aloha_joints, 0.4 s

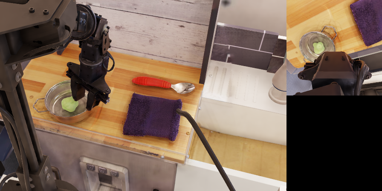R joints 5 3 38 11 54 20, 235 46 64, -9 15 -99, -38 -92 -10, 24. Camera -175 -185 587, 64 19 -75, 28 -96 0
[0.091, 0.057, 0.658, 0.198, 0.934, 0.348, 0.48]

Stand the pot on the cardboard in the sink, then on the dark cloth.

[0.107, 0.112, 0.680, 0.210, 0.860, 0.341, 0.46]
